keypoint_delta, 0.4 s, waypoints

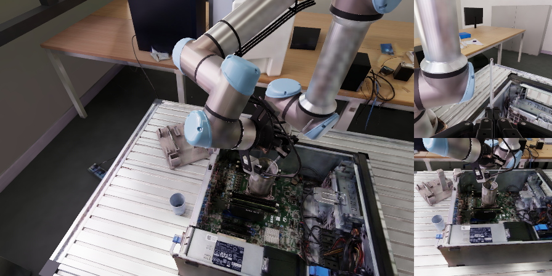R 236 484 441, 83 46 31, 34 0 -94, 4. Camera 725, 0 73 68, 100 0 0

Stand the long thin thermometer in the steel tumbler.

R499504499502500497499500505
